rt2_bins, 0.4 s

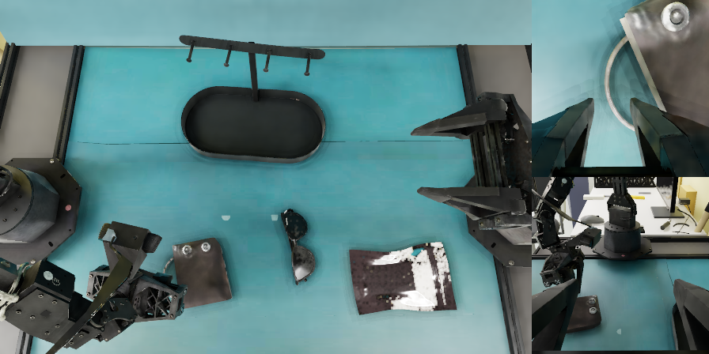R 3 -174 310, 2 100 0, 100 -2 2, 65. L -121 202 29, 30 -16 -94, -22 -97 10, 24. Camera -135 6 695, 29 1 -96, 0 -100 -1

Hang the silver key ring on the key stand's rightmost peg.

0 128 128 128 128 128 128 0 128 128 127 128 128 128 160
